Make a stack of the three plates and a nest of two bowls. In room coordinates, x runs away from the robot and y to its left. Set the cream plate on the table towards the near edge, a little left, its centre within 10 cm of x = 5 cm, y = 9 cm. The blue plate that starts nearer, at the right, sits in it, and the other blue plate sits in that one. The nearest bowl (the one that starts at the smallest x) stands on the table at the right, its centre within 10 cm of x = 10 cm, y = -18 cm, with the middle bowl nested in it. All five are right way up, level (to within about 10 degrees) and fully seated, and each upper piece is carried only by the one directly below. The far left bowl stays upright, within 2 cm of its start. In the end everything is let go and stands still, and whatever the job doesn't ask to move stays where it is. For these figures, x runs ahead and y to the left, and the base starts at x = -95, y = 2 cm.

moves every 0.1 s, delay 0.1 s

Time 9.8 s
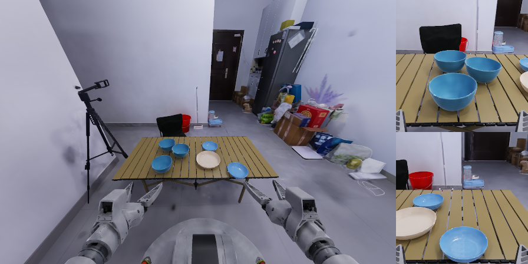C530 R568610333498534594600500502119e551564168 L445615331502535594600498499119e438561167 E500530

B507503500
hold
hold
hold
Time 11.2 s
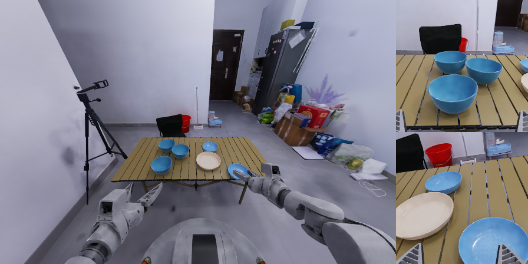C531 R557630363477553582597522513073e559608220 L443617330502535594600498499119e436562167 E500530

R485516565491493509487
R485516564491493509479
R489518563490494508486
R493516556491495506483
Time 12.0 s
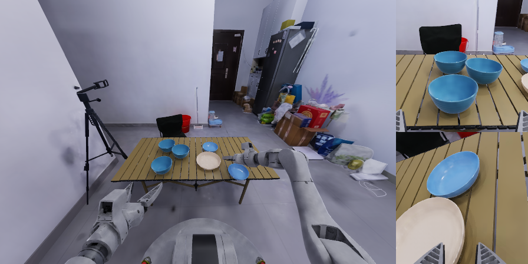C531 R547644401453562563587546519032e574605272 L443617330502535594600498499119e436562167 E500530

R500499505e510497502
R505500502
R501499501
hold
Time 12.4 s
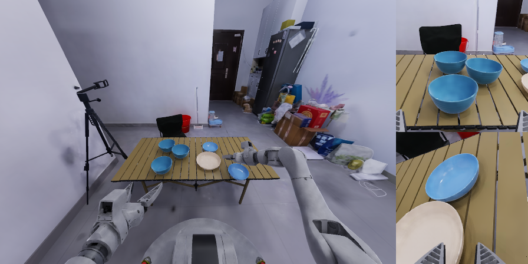C531 R547644402453562563587546519032e576604273 L443617330502535594600498499119e436562167 E500530

hold
hold
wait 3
R496505505
R492510510
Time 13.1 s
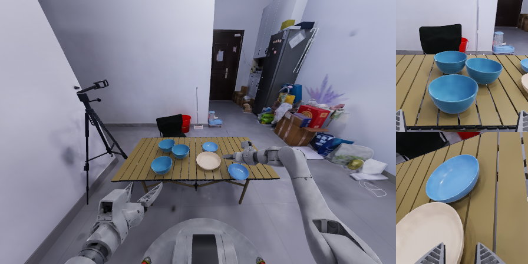C531 R546644402453562563587546519032e575604274 L443617330502535594600498499119e436562167 E500530

R490515517500500500494
R486517521501500500494e501495509
R489513519501500500492e502496508
R497510515501501500494
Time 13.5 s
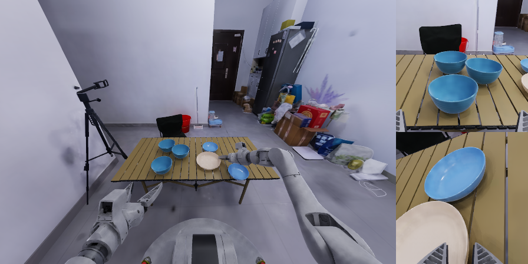C531 R540651409453562562587546520024e574603277 L443617330502535594600498499119e436562167 E500530

R497506511500501500489
R496506509500500500492
R497503506501500499483
R500500503501500499487
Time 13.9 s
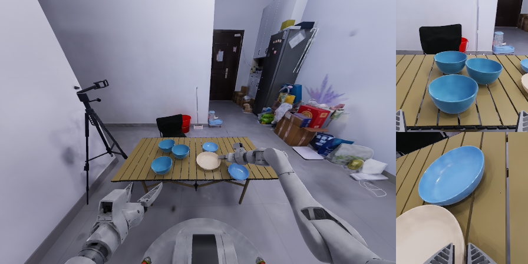C531 R539653412453562563587546519002e574602279 L443617330502535594600498499119e436562167 E500530

hold
hold
hold
R501494501
R500487501
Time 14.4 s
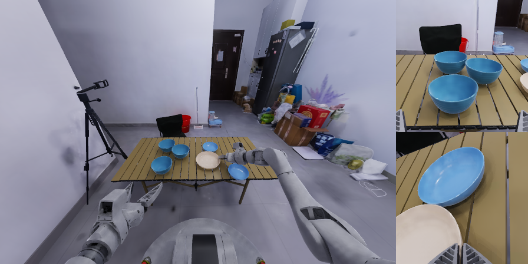C531 R539653412453563563587545520002e574601279 L443617330502535594600498499119e436562167 E500530

R501483501
R500482500e508497503
R500489500e509497501
R503497501
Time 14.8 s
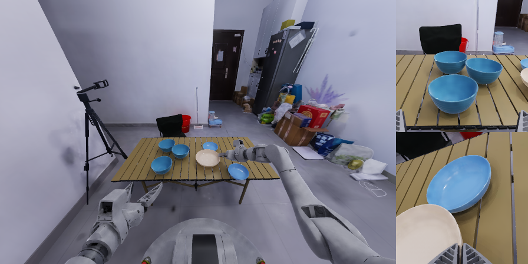C531 R539648412453562563587545520002e575601280 L443617330502535594600498499119e436562167 E500530

R501498501
hold
hold
R492499497
R486500493500498501498
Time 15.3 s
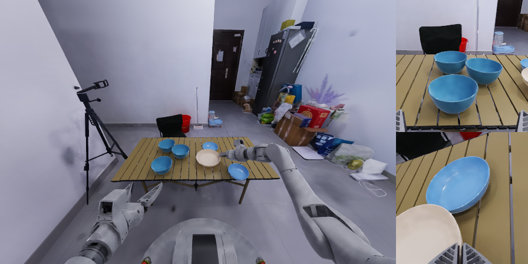C531 R539647412454562563587544520002e575601279 L443617330502535594600498499119e436562167 E500530

R469503482499496501498
R458505474499495501498
R449507470500494501498e493511482
R449510469500493501498e496509482
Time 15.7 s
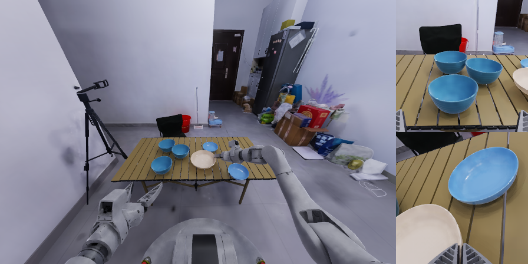C531 R523647404449562560585546526002e572603276 L443617330502535594600498499119e436562167 E500530

R466512478500494500498
R478514486500495500498
R490513493
R499513497
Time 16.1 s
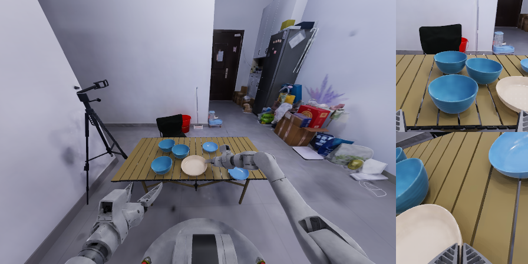C531 R512651398445561557583546532002e572605272 L443617330502535594600498499119e436562167 E500530

R501509499
R501505499e506499499
R501503499e506499500
R503501500
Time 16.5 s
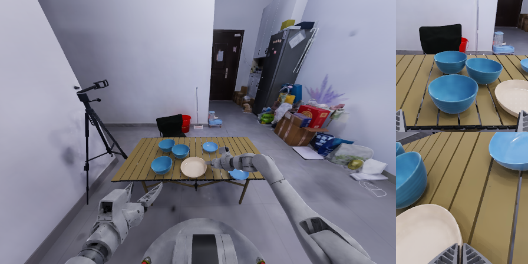C531 R512653398445561556583546532002e573606271 L443617330502535594600498499119e436562167 E500530

hold
hold
hold
R500500500500500500516
R500499500500500500516
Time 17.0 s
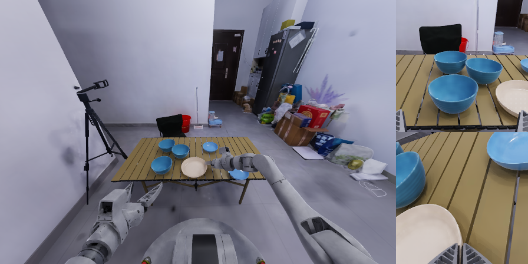C531 R512653398445561556583545532005e573605271 L443616330502535594600498499119e436562167 E500530

R503494501500500500512
R506488502
R515479503500502500507
R520474503499504500507
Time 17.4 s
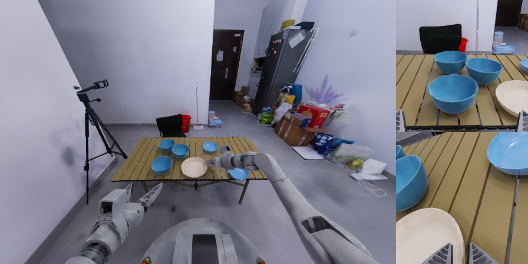C531 R515648399445561557583546531019e575605271 L443616330502535594600498499119e436562167 E500530

R532480492499505501506e518499492
R541486483500506501500e528502479
R559498477499508499500
R559503472499508499500
